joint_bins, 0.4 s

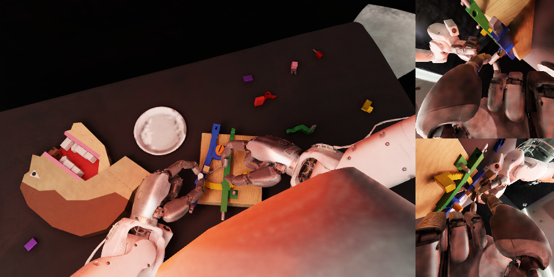R joints 97 -41 -54 114 -45 -56 0, 353 -50 113, 6 78 -62, -96 21 17, 21, tips -51 -78 196, -47 -106 196, -28 -77 96, -8 -81 89, 9 -88 81. L joints 55 -50 -10 95 -64 -42 19, 369 6 91, 6 -93 -35, 100 7 0, 9, tips -49 84 191, -47 101 191, -29 79 95, -10 81 92, 9 87 82. Camera 186 62 801, 34 -14 -93, -37 -93 0

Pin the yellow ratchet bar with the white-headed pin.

128 128 128 128 128 128 128 63 128 128 128 128 128 128 128 128 128 128 128 128 128 128 128 122 129 135 125 125 131 129 0 128 128 128 128 128 128 128 128 128 128 128 128 128 128 128
